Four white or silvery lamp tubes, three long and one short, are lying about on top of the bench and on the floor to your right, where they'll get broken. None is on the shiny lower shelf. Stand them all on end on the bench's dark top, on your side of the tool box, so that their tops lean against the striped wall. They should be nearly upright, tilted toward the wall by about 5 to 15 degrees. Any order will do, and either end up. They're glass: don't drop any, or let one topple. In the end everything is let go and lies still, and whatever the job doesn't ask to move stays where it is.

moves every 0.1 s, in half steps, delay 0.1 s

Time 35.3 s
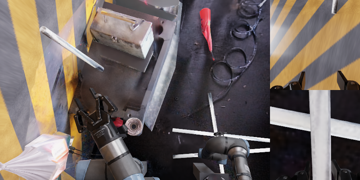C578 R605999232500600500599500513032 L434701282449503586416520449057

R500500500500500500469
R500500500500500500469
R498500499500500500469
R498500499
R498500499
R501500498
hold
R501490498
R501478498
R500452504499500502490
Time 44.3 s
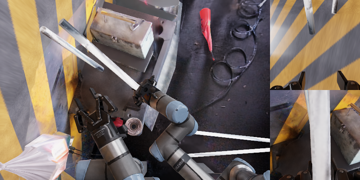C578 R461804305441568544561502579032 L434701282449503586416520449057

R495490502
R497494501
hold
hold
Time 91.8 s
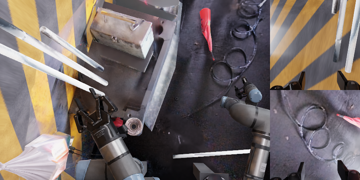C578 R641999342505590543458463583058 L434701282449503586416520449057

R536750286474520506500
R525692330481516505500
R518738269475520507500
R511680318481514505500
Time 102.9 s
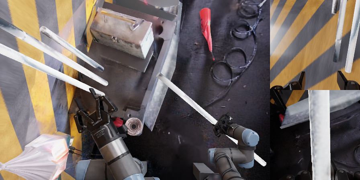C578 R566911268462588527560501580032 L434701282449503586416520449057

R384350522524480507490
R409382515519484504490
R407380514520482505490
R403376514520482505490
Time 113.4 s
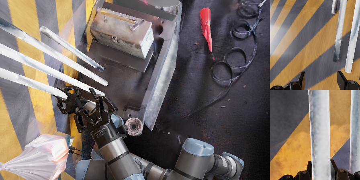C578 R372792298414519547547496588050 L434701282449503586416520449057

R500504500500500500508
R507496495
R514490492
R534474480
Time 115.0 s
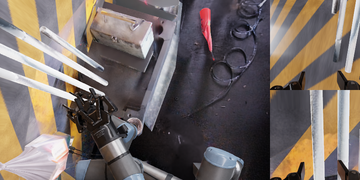C578 R390779288414519547547496588058 L434701282449503586416520449057

R505494498
R503496499
R503498499
hold
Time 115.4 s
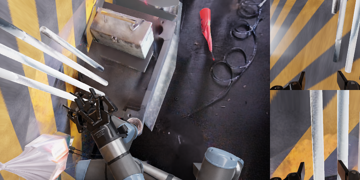C578 R390778288414519547547496588058 L434701282449503586416520449057

hold
hold
hold
hold
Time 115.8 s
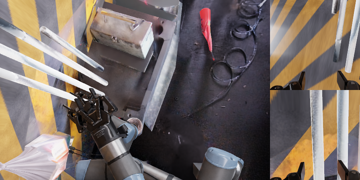C578 R390778288414519547547496588058 L434701282449503586416520449057

hold
hold
hold
hold
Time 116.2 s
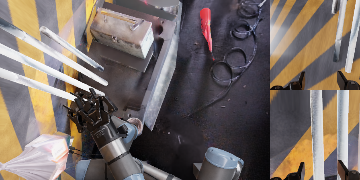C578 R390778288414519547547496588058 L434701282449503586416520449057

hold
hold
hold
hold
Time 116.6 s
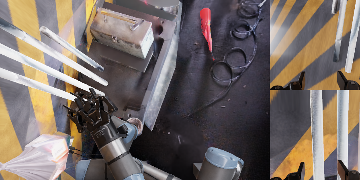C578 R390778288414519547547496588058 L434701282449503586416520449057

done
